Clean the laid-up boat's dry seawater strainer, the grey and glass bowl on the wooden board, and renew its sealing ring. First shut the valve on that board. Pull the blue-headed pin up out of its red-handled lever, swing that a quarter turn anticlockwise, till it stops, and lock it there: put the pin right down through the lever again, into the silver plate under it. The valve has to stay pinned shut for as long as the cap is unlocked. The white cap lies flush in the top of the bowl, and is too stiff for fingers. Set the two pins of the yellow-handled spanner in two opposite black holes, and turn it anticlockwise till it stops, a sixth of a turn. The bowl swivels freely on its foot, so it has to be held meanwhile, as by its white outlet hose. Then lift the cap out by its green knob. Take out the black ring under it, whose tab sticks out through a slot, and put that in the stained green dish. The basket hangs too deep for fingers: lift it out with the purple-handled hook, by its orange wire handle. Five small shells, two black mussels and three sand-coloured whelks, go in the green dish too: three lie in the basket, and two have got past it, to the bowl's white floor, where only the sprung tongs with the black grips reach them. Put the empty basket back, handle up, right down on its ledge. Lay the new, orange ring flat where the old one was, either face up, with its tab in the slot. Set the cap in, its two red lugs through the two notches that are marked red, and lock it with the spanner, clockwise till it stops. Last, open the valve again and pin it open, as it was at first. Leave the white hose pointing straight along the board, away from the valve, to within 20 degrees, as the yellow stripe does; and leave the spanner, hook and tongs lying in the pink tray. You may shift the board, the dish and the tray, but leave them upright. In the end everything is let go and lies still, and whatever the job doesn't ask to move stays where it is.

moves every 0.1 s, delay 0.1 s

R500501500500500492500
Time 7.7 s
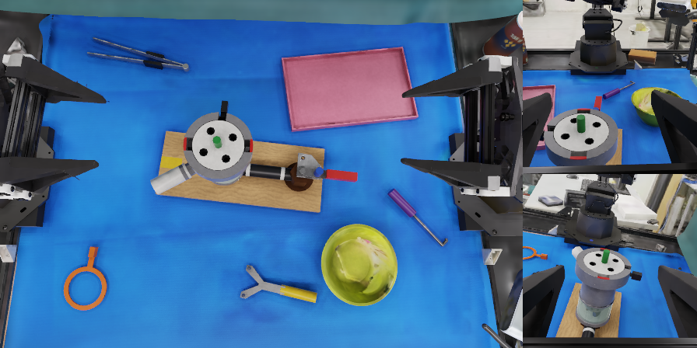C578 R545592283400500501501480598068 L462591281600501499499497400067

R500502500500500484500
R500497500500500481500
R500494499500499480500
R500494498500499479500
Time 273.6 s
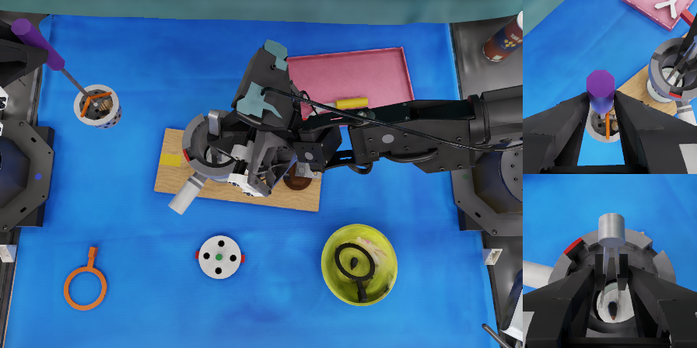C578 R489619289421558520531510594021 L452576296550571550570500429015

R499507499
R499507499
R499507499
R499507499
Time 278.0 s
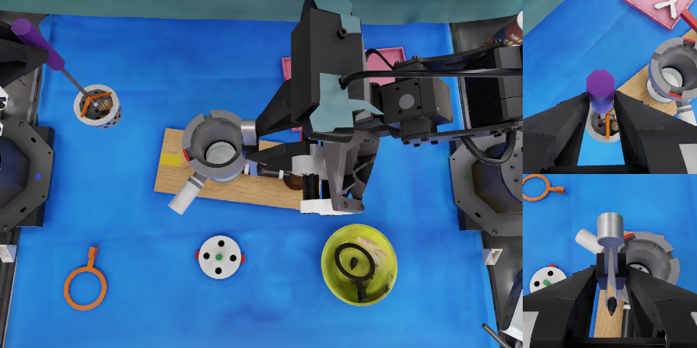C578 R503588275424565500497497600018 L452576296550571550570500429015

R525501488497488502490
R529505486498486501490
R523503489497489501490
R524503487497488501490
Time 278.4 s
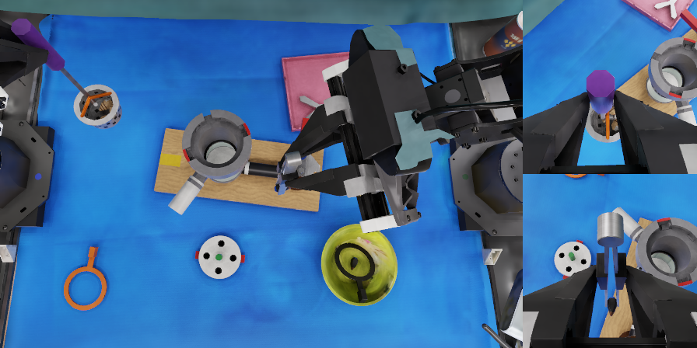C578 R512590268425564484477497597018 L452576296550571550570500429015

R529507485498485500490
R524504488497489501490
R525505487497488500490
R528508485497486500490
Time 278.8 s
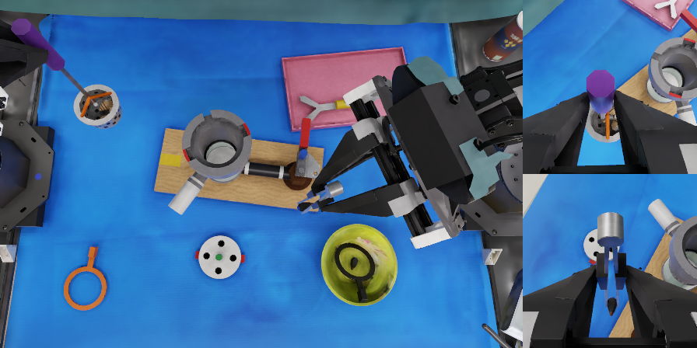C578 R521591262429564470459497591018 L452576296550571550570500429015

R523506488497489499490
R525508486497489499490
R528511484498486498490
R524509487498488498490
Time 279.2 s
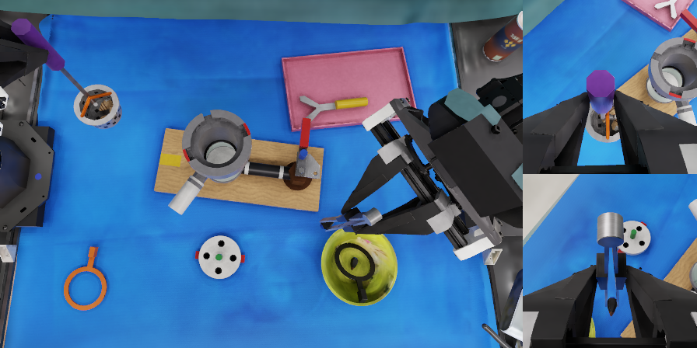C578 R530593256436564458443498582018 L452576296550571550570500429015

R525512486497488497490
R527516486497486497490
R524516488498488496490
R521518489497489497490
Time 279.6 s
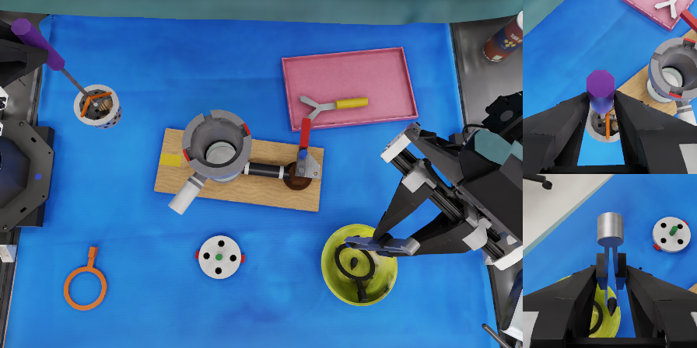C578 R539597250446565446428499570018 L452576296550571550570500429015

R519520489497488497490
R518521490497489497490
R512515495497494497490
R506515497498496498490
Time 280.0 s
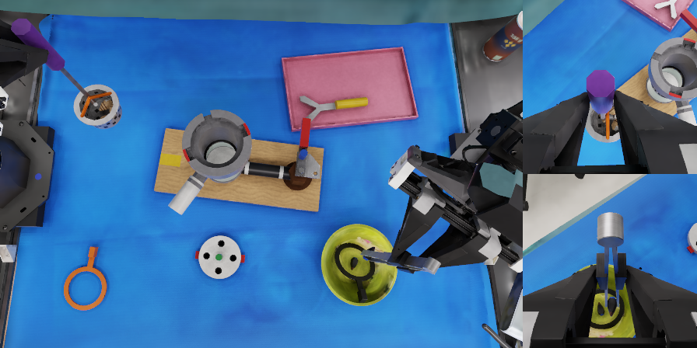C578 R546603246457565438418500557018 L452576296550571550570500429015

R503516498498496499490
R502517498498496499490
R501515499497497499490
R501514500497498498490
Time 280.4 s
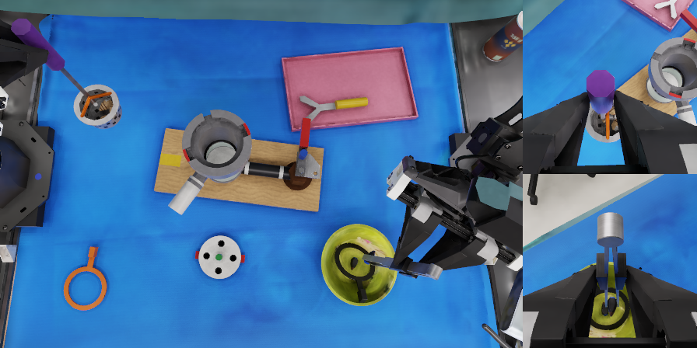C578 R548606245460564434414499551018 L452576296550571550570500429015

R500513500498499498490
R500513500498499498490
R501513499498499498490
R500511500
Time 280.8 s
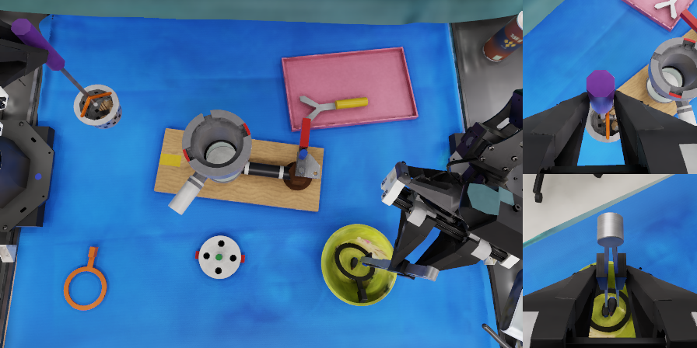C578 R549609244463563432411498546018 L452576296550571550570500429015

R500508501498501498490
R499506502498502498490
R499505502498502497490
R499505502498502497490
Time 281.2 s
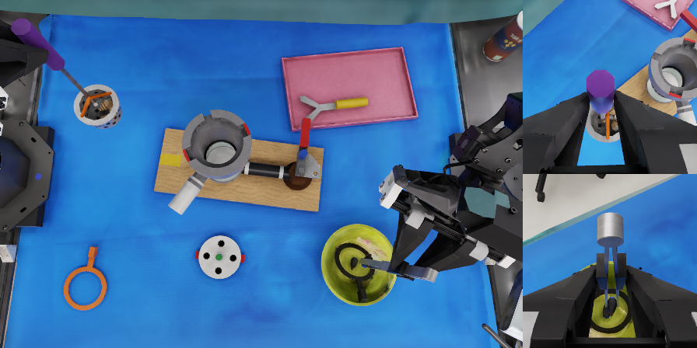C578 R549611244464563432411497545018 L452576296550571550570500429015

R499504502498502497490
R499503501
R500502501
hold
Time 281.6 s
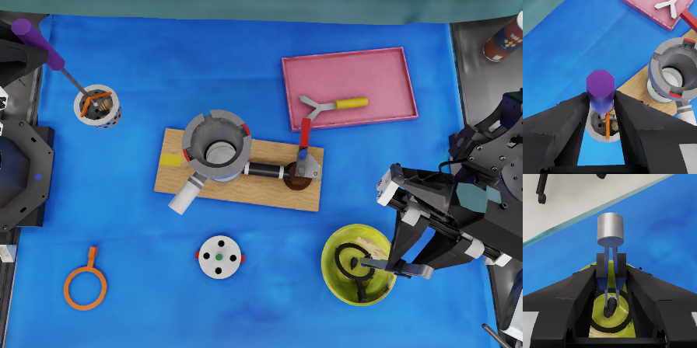C578 R548612244464563431411500547018 L452576296550571550570500429015

hold
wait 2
R501512498500500499490
R501523495499500497490
R500517495499499499490
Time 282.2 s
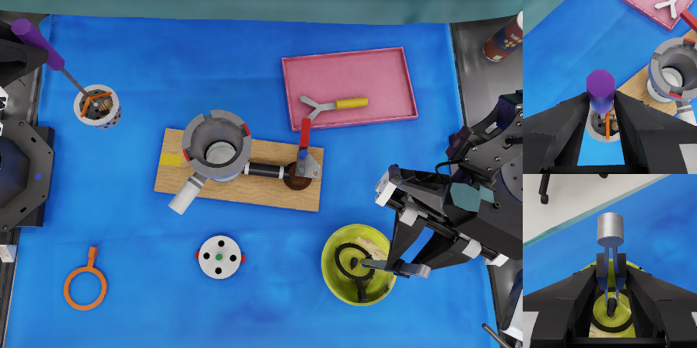C578 R549614244464563431412502547018 L452576296550571550570500429015

R498507496499499502490
R501514497500499500490
R505528497500499497490
R504532497
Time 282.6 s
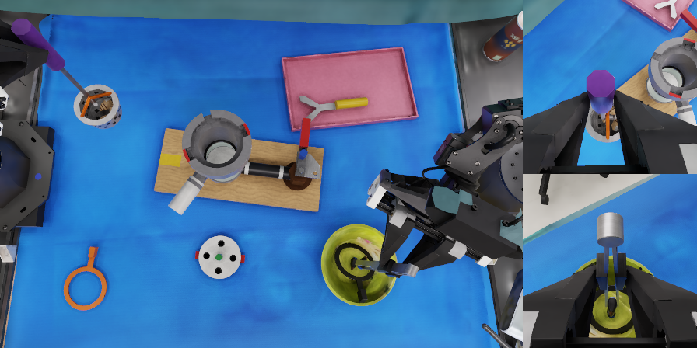C578 R548620244465563431412503548018 L452576296550571550570500429015

R502530497500499500490
R499522498500499503490
R498515498500499504490
R498507498
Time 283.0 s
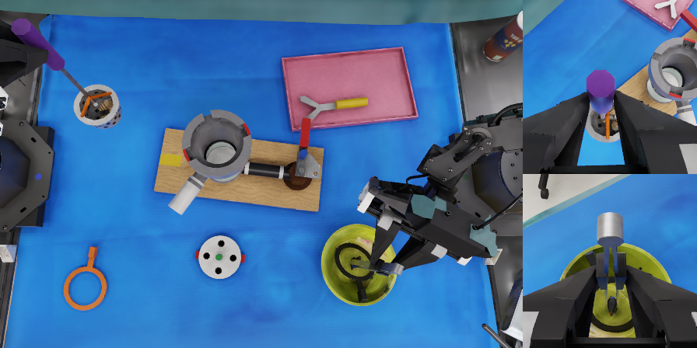C578 R548629244465563430412503547018 L452576296550571550570500429015

R500502498
R501501498
R502501498
R502501498
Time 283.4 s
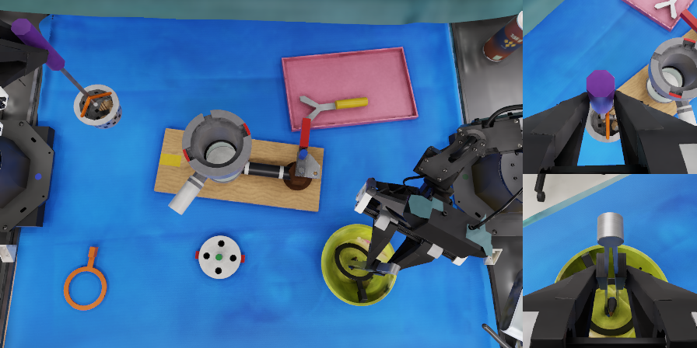C578 R548630244464562430412502548018 L452576296550571550570500429015

R502501498
R502501498501499500507
R502501499
R502500499
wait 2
